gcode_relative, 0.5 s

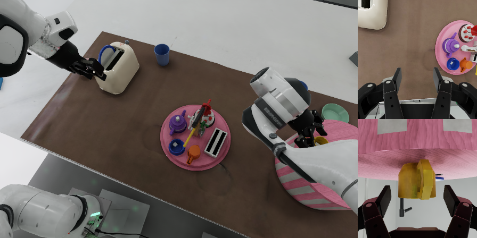R 528 -382 214, -19 -84 -51, 97 -22 1, 76. L 429 398 347, 25 -22 -94, 7 -97 24, 56. Camera 151 -4 859, 40 16 -90, 36 -93 -1

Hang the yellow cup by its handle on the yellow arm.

T1 G91 G1 X1.2 Y-0.2 Z-1.9 A0.3 B-0.2 C-0.1 S36.0
T2 G91 G1 X-0.3 Y0.2 Z-0.3 A0.0 B0.0 C0.0 S55.5
